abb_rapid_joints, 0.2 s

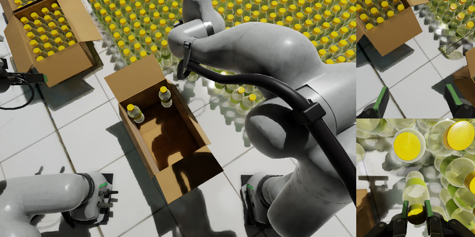R joints 42 26 -15 -103 8 128 -4, 572 -81 161, 0 -1 -100, 49 -87 1, 30. L joints 5 -63 7 -161 2 127 10, 349 446 403, 48 1 -88, 1 -100 0, 91. Camera 59 -45 929, 28 4 -96, 1 -100 -4
T_ROB_R: MoveAbsJ [41.7,25.8,-15.0,-103.1,7.9,127.7,-4.1], vmax, fine, tool0;
T_ROB_R: g_MoveTo 29.9;
T_ROB_L: MoveAbsJ [4.7,-63.0,6.8,-160.8,2.5,126.7,9.8], vmax, fine, tool0;
T_ROB_L: g_MoveTo 90.8;

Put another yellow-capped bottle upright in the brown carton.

T_ROB_R: MoveAbsJ [41.7,25.0,-14.8,-104.1,8.0,128.2,-4.7], vmax, fine, tool0;
T_ROB_R: g_MoveTo 0.0;
